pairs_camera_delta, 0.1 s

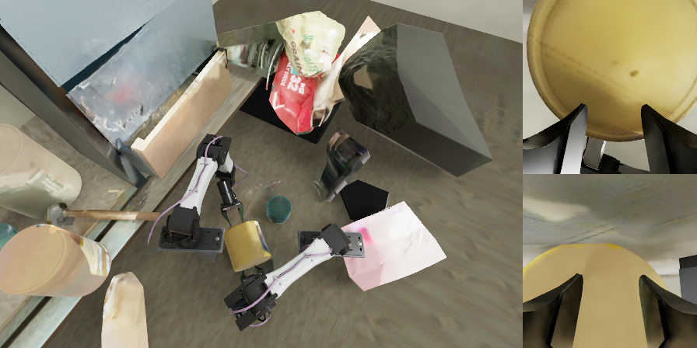R -49 433 1121, -22 -2 98, -92 32 -20, 52. L -112 218 1140, 30 94 14, 93 -32 16, 49. Camera 1234, -1 -46 -89

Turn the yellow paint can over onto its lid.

R: position x=+13 y=-13 z=+10 rotation rx=+2.6 ry=+1.7 rz=-0.2 grip=+1 | L: position x=-1 y=+3 z=+6 rotation rx=+1.2 ry=-0.4 rz=+0.6 grip=-1
